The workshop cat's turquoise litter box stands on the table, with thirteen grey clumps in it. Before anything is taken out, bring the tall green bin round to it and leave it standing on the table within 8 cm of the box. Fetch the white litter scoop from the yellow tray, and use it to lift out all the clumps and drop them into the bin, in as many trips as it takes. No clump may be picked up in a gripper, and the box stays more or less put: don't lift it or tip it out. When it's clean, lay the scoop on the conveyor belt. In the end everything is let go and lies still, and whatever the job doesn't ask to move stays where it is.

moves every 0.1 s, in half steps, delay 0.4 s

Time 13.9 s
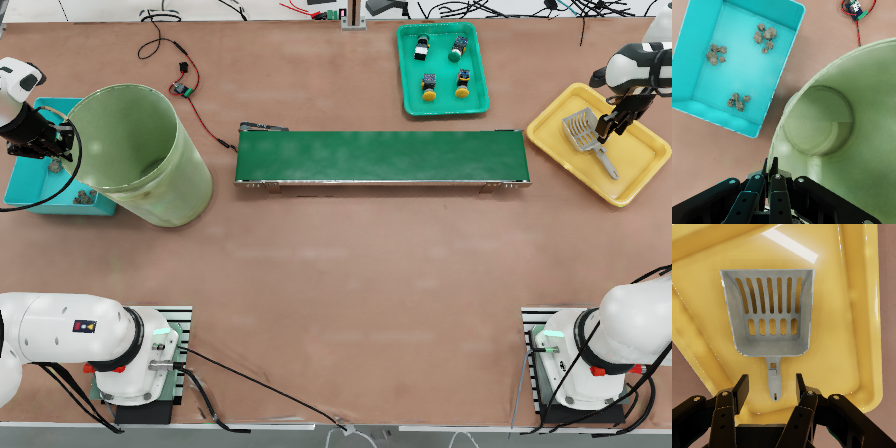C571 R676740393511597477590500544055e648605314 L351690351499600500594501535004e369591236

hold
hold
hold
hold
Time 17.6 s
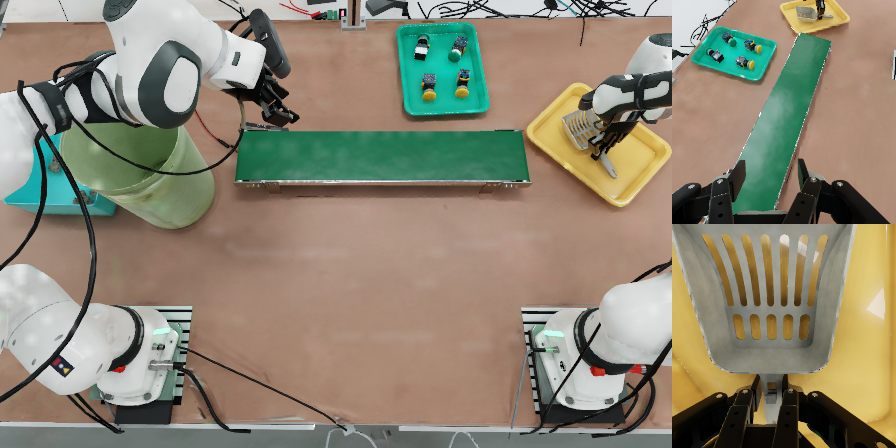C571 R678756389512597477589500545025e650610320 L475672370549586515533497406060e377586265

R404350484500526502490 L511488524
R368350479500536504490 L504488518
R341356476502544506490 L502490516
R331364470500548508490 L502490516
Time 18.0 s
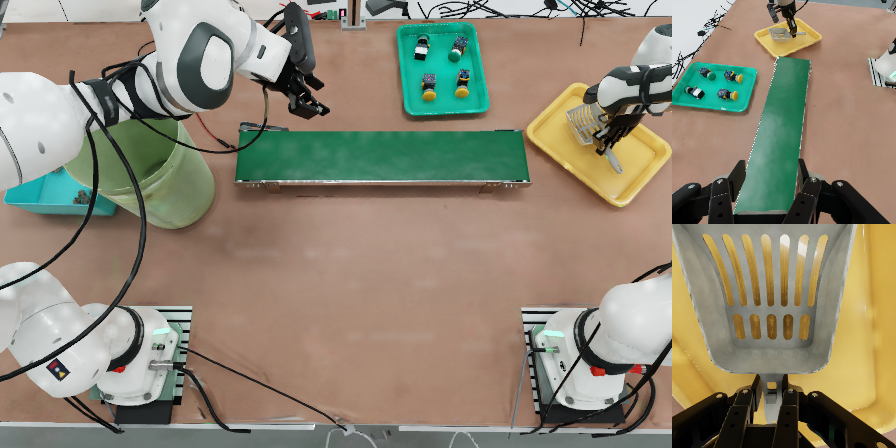C571 R678749390513596476590499544025e649607317 L489673375558581510518499402060e385588275

R325380468498550508490 L504492514
R323392468496552508490 L504496510
R315412472494556508490 L504500506
R309428475492558510490 L504504504
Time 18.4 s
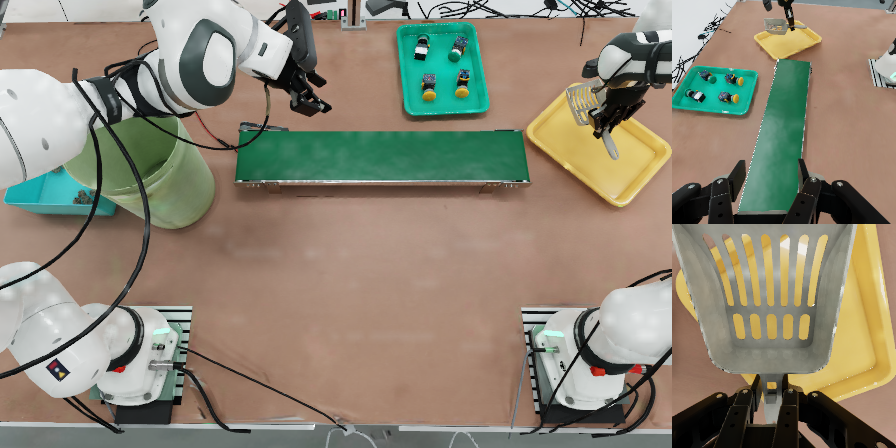C571 R662729390511596475596496527025e643599307 L490672376559580510517500401060e386588275

R302440477490560510490 L502504504
R300446477488562512490 L502502504
R300446479486562512490 L500500502
R302444481486562514490
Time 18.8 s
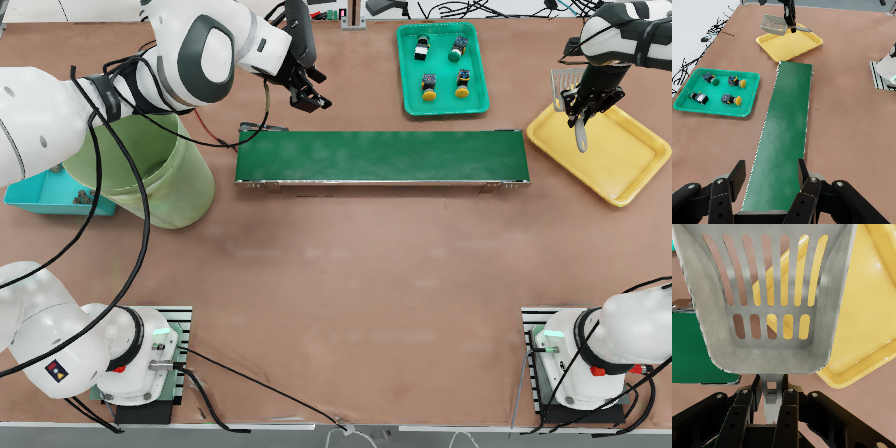C571 R636714388504596472600496501025e638595300 L490671378560580511517500402060e386588276

R302446483486560514490
R300448485486560514490
R298448487486560516490
R298450487486560516490
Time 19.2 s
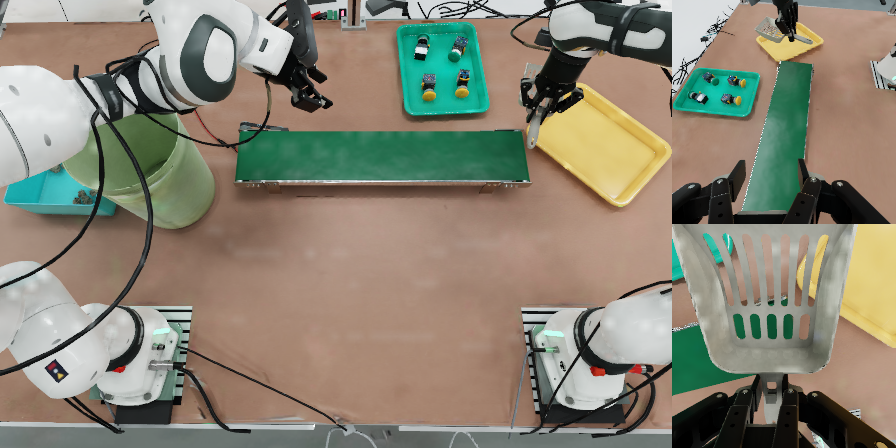C571 R604706385491595469594497466025e633595299 L490671378559580510517500402060e386588276

R298450491488560518490
R298450493490560518490
R298450495490560520490
R298448493492562520490
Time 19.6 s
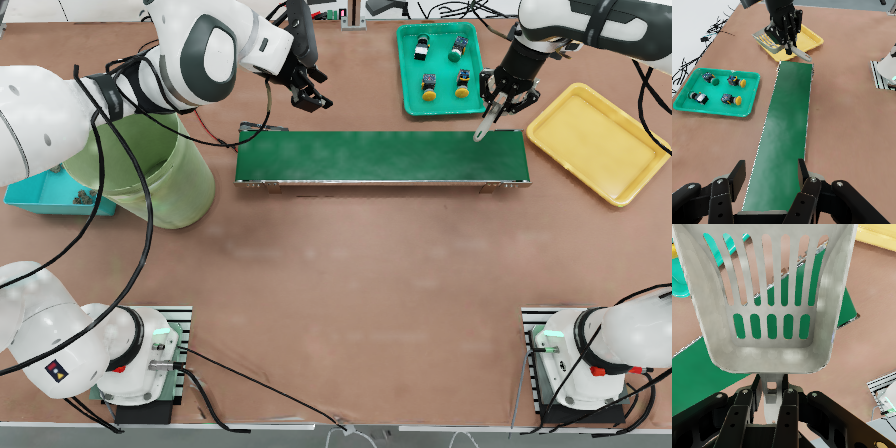C571 R579700383480593469581498442025e629595299 L490671378559580510517500402060e386588276

R298448493492562520490
R300448493492562520490
R316450494494556520490
R332452496494550520490
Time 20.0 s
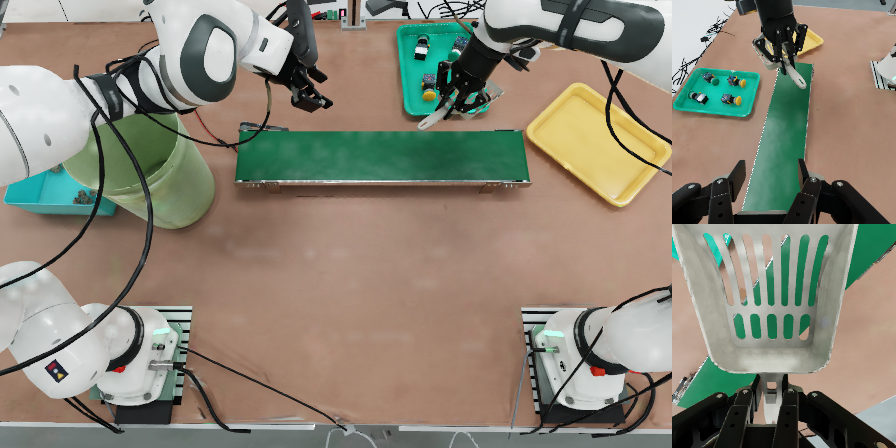C571 R550695382466590474559499419025e625595298 L490671378559580510517500402060e386588276

R372462497494538516490
R408468500494528514490
R446476505496516512490
R472482507496510510490
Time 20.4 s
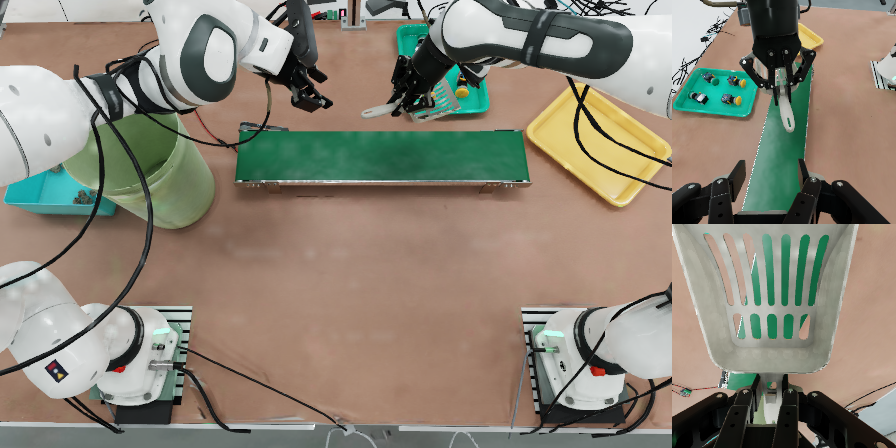C571 R522689381454588485532501405025e620596298 L490671378559580510517500402060e386588276

R484484506496504510490
R486484502496504510490
R488484502498502510490
R488484502498502508490
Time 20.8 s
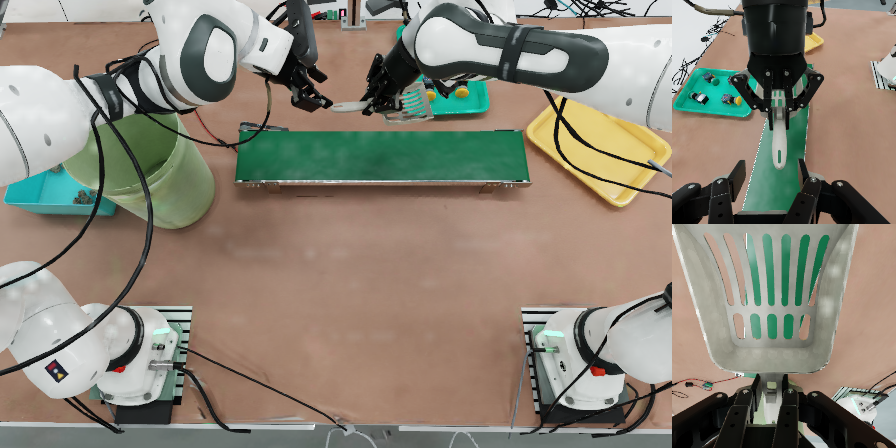C571 R509686380450586491519500402025e616597298 L490671378559580511517500402060e386588276

R492486500498500508490
R494490500
R498494498
hold
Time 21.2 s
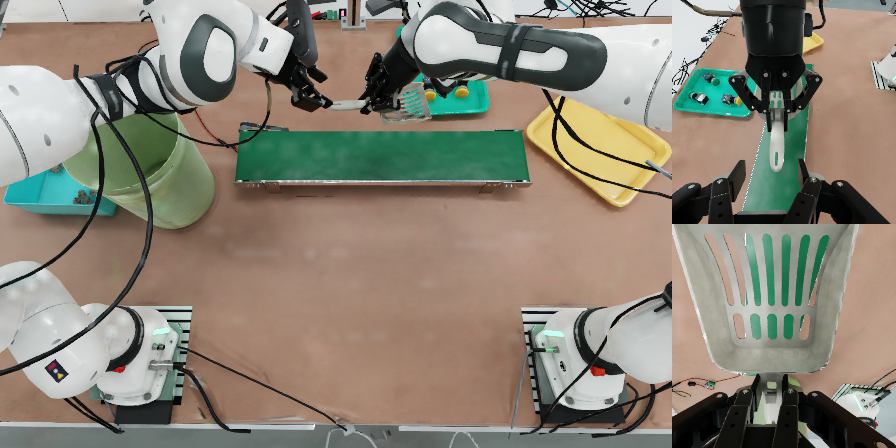C571 R508686381449585491517500402025e616597298 L490671378559580511517500402060e386588276

hold
hold
R502502496
R502502498
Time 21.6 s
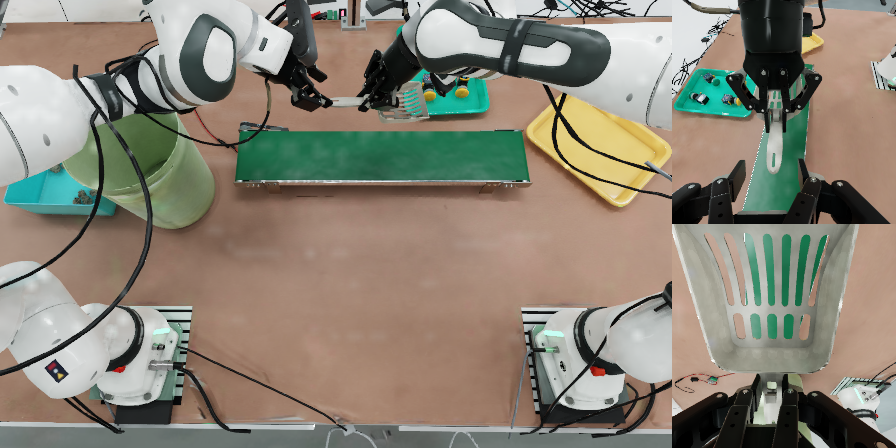C571 R507684381446584490517499401025e616597299 L490671378559580511518500402060e386588276

R502502498
R502502498
R502502498
R502502498
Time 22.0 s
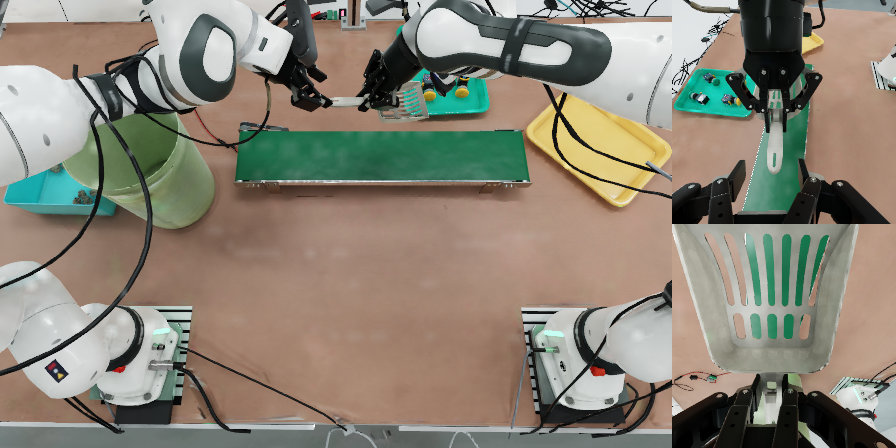C571 R507684381446583490517500402025e617597299 L490671378559580511518500402060e386588276

L504506500500500500490
L508512502500500500490
L520526504498502500490
L532538509
L544550513
L552562519500504500500
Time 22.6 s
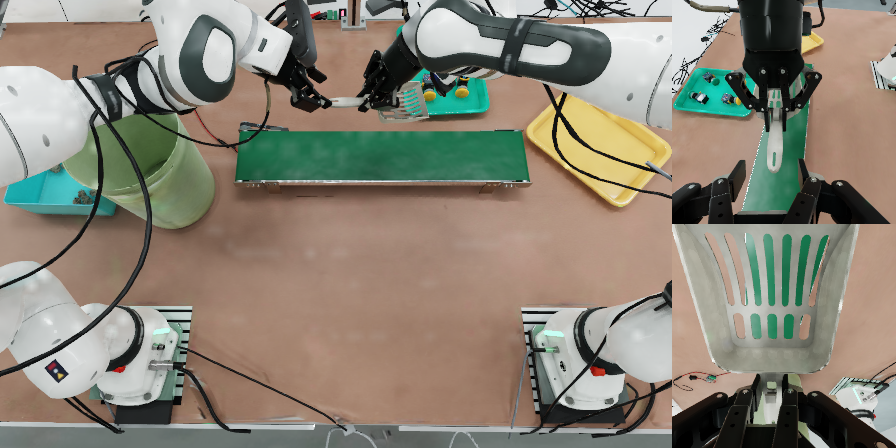C571 R507684381446583490518500402025e617597299 L490671378559580511518500402055e386588276

L551558523
L549550525
L543534525
L539522523
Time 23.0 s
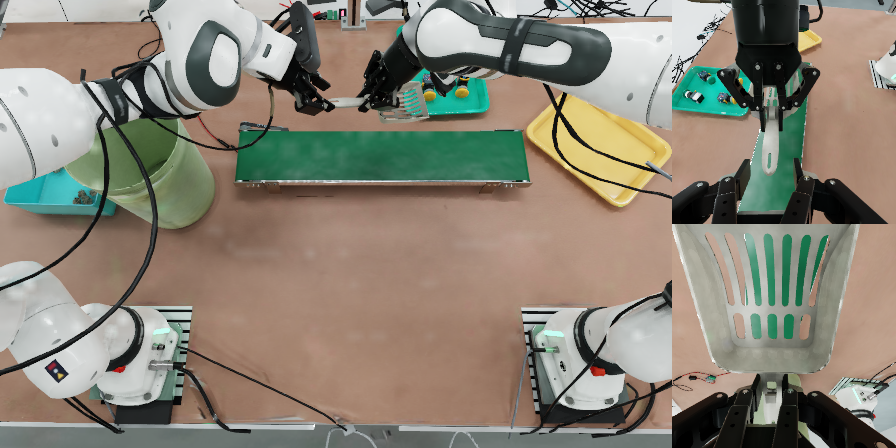C571 R507684381446583490518499402025e617597299 L492675377559580509517499401050e387589277

L532512519
L528506517
L524504517
L524504517
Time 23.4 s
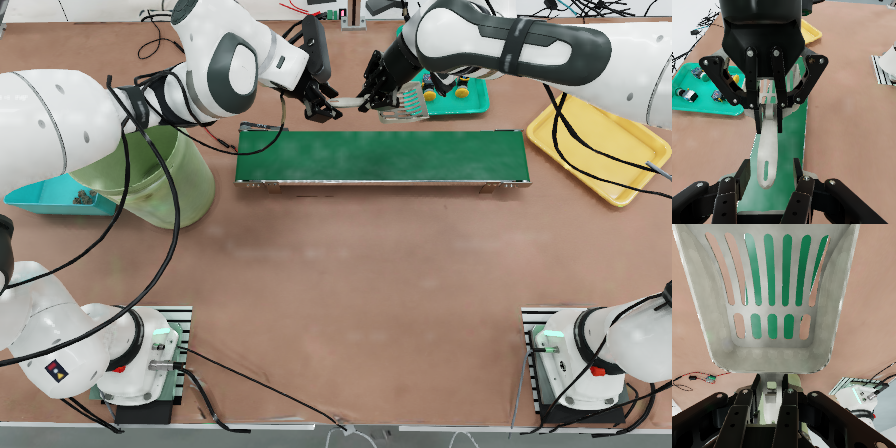C571 R507684381446583490518499402025e617597299 L495682378559580508516499401050e392590281

L524506515
L524506515
L522508515
L516508510
L510504508
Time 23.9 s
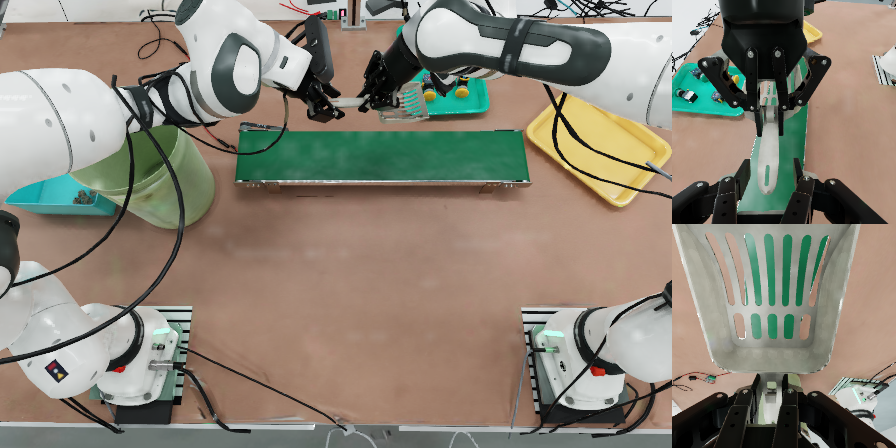C571 R507684381446584490518499402025e617597299 L496682378559580508516499401050e393591282

L502500504
L498496500
L494496498
L494496496
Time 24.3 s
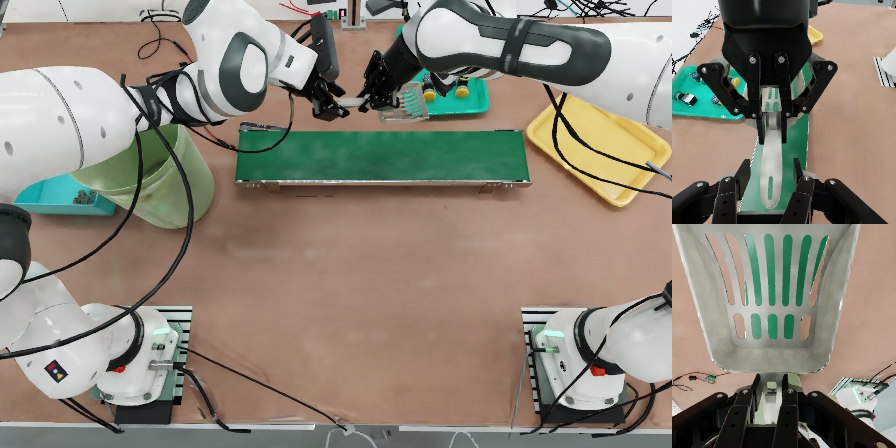C571 R507684381446584490518499402024e617597299 L499683380560580509515499401050e394591283

L494496496
L494496494
L494496494
L496496494
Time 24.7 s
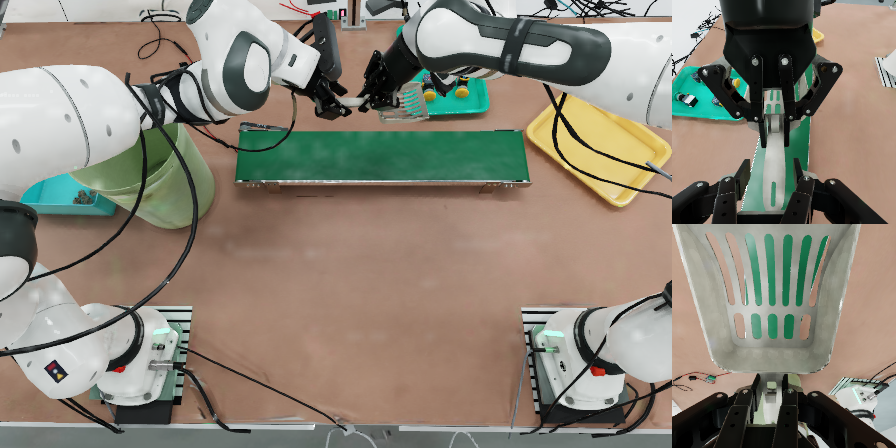C571 R507684381446584490518499402024e617597299 L500683380560580509515499401050e395592284

L496498494
L496498494
L494500494
L494500494
L494502494
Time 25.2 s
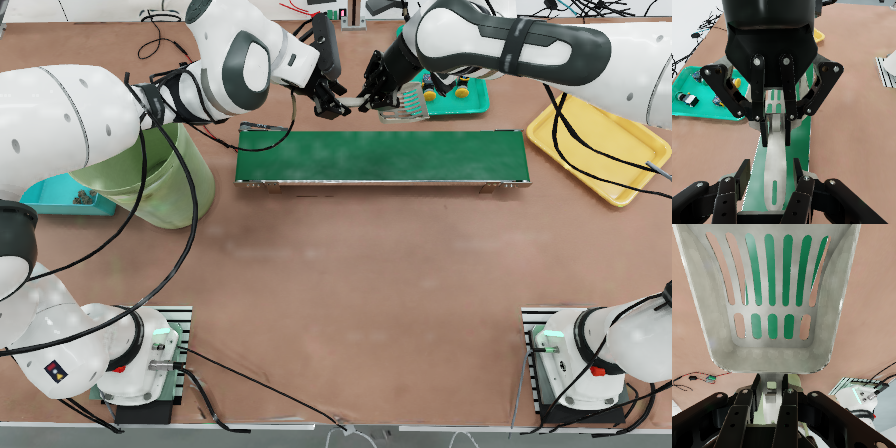C571 R507684381446584490518499402024e617597299 L500683381560580509516500401050e395592284

L496502494
L498502496
hold
hold
